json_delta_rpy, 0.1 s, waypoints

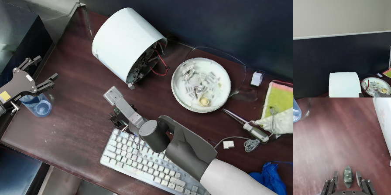R 391 274 34, 29 61 -74, 91 -42 1, 40. L 347 439 325, 91 -39 -12, -39 -92 -1, 65. Camera 113 54 1089, 32 13 -94, 38 -92 0

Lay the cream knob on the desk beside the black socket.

{"right": {"position": {"x": 7.7, "y": -41.4, "z": 45.7}, "rotation": {"roll": 0.3, "pitch": 0.1, "yaw": 0.0}, "grip": 0.76}, "left": {"position": {"x": -0.5, "y": 0.0, "z": 0.3}, "rotation": {"roll": 0.0, "pitch": 0.0, "yaw": -0.1}, "grip": 0.94}}
